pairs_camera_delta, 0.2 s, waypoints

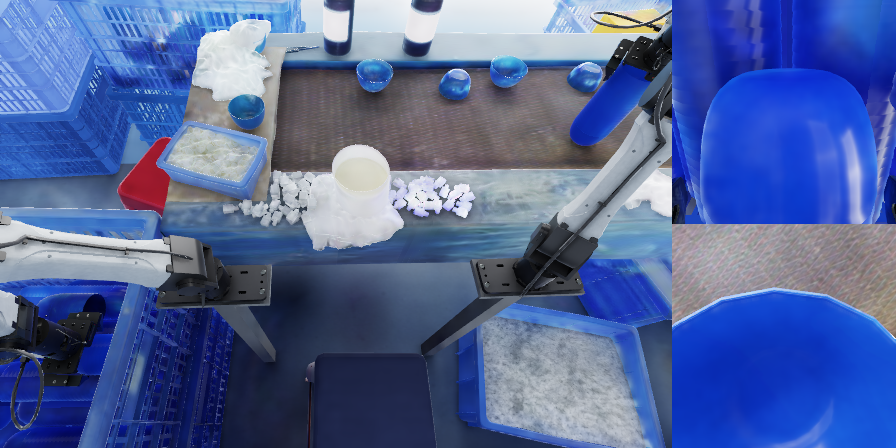R 657 -314 787, 18 20 96, 83 49 -25, 98. L -543 284 778, -7 50 87, -1 -87 50, 97. Camera 665, 3 -50 -87

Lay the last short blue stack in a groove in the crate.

R: position x=+5 y=-5 z=+8 rotation rx=+1.4 ry=+1.0 rz=-0.5 grip=+1 | L: position x=+2 y=-25 z=-41 rotation rx=+0.1 ry=+0.4 rz=-0.2 grip=+1
